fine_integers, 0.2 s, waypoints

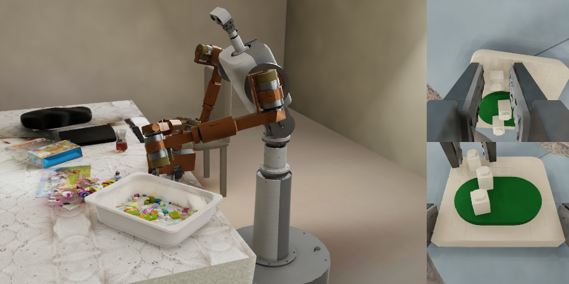R 497 -5 21, -1 82 -57, 100 1 0, 63. L 479 47 36, 8 -10 -99, 98 18 6, 13. Base. Camera 725 1808 871, -22 -91 -34, -97 23 0
49690,-495,2110,-16277,-16517,-8564,6329,47931,4650,3559,19344,23134,-397,1309,0,0,0

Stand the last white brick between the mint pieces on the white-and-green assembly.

49598,-555,2118,-16202,-16612,-8485,5697,47983,4803,3545,19407,23208,-400,1370,-5,1,-5
